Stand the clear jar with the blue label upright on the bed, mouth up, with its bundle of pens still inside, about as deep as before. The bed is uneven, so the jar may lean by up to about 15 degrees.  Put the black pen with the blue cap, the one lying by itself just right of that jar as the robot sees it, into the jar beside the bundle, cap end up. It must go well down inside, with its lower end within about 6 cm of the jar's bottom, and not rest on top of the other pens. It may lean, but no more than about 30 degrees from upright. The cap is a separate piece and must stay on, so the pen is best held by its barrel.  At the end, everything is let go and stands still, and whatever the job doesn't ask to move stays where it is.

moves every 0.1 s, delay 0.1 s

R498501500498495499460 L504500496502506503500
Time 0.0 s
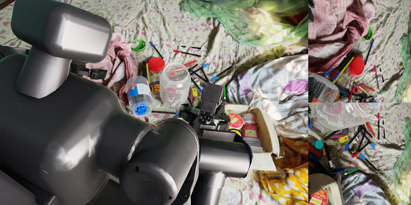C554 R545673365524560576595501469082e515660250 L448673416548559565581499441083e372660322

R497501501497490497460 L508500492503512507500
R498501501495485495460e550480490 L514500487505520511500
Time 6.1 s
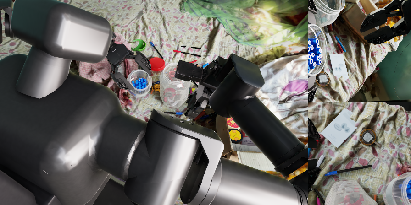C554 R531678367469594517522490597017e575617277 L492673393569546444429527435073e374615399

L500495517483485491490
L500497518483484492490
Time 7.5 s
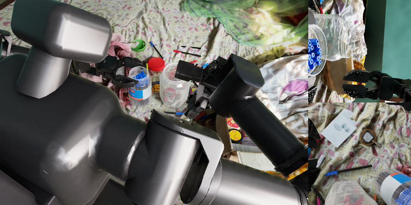C554 R531678367469594517522490597017e575617277 L492677406596506474474494404073e369629389

L500499502
L500499502
L500499502
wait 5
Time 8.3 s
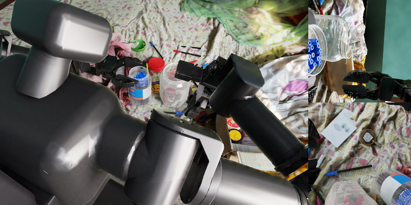C554 R531678367469594517522490597017e575617277 L492677407596506474474494404073e369629389

R494505501499499497500 L500499500500500500514
R487510503499499494500 L500499500500500500510
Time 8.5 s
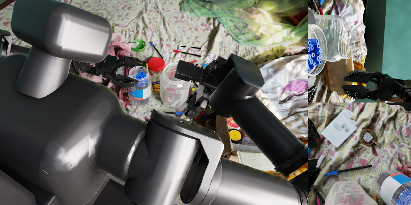C554 R531679368470594517522490597017e575618277 L492677407596506474474494404073e369629389

R473515504498497491500 L497491501500500500509
R468519504498496487500 L493483502500500500506
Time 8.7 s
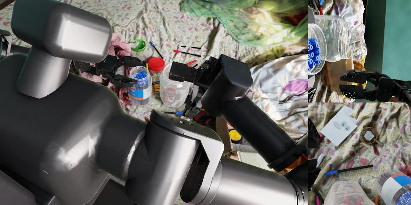C554 R529681369476596516521489597017e573620282 L491676407596506474474494404079e368628389

R463521504497496487500 L489473506501500505460
R464522503497496487500 L486467507503501510460
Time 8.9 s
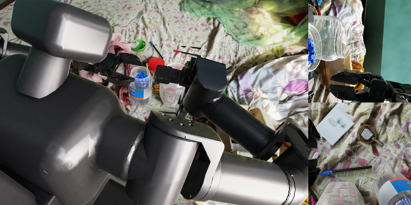C554 R522685371485598515518488598017e571624292 L490673407596508474474493404081e365625389

R467523504497496486500 L486462510506501518460
R470524504496496486500 L487465509508501525460
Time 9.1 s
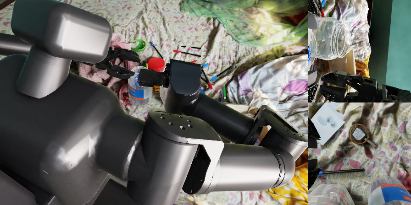C554 R515689372495599513515488598017e567626304 L486667408595518473474492404057e360617389

R475523507497497487500 L487461510510502526476
R480522510498498488500 L488461510510502526486
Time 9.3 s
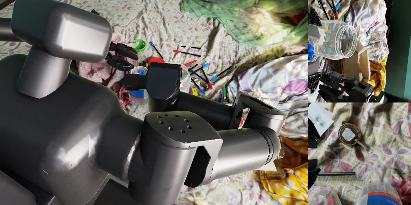C554 R509693373503599511511489599017e561626316 L483661410589538474475492404034e356608389

R488520514498498490500e473494539 L488461510509502526495
R494518518499499493500e478496527 L489461509509503526500
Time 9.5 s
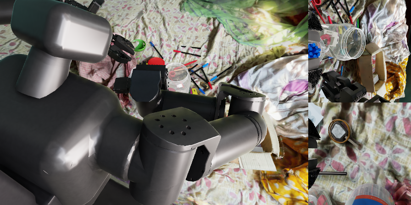C554 R504698376511599510508489599017e555626325 L480655412578557475475492403026e356601391

R501513522500500496500 L490461509509503525500
R503512521 L490462509510503526500
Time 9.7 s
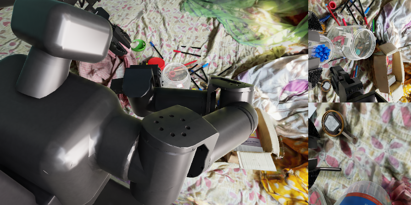C554 R503701380515598509507490599017e551625330 L477649414565573477475492404025e362595396

R504509517 L492469509508502521500
R502507513 L495474507507501516500
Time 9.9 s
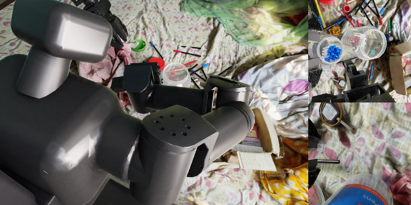C554 R504703384516598509507490599017e549626331 L474642415550584481474493404025e370589400

R501504507 L496489504503500509500
R500502502 L500496501
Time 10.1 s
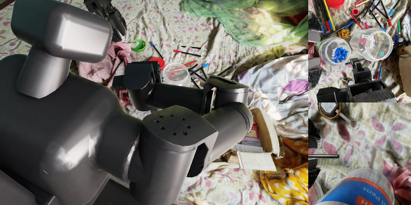C554 R505704386516598509507490599017e548627331 L473638417542589484474495404025e375584403

L498502501
L499502500
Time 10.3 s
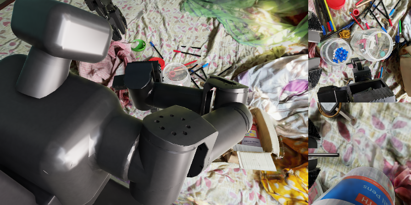C554 R505704387516598509507490599017e548627331 L473637417541590484474495404025e376583403

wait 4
R500508502500500502500
R501516505500499503500
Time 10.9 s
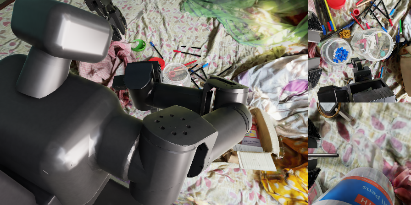C554 R504705387515598509507490599017e548628330 L473637417541590484474494404025e376583403

R504518503
R504515501
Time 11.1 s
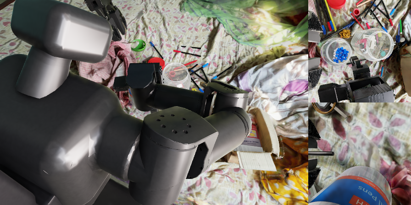C554 R504708388513599510506490599017e548630329 L473637417541590484474494404025e376583403

R503511500
R502508500
